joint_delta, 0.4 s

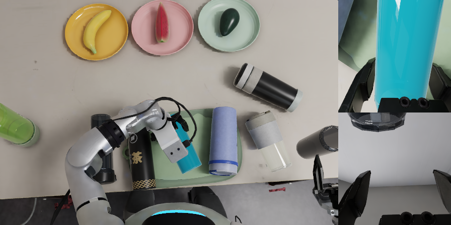R joints 69 -79 -3 -5 -69 71 -49, 173 -359 214, 98 11 19, -10 99 -3, 82. L joints -63 35 -68 16 6 -21 -68, 262 -5 33, -11 -37 -92, -40 87 -31, 65. Camera 76 16 939, 27 0 -96, -1 -100 0

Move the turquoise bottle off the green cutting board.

R349334553246491465744501 L453544534441432531430459
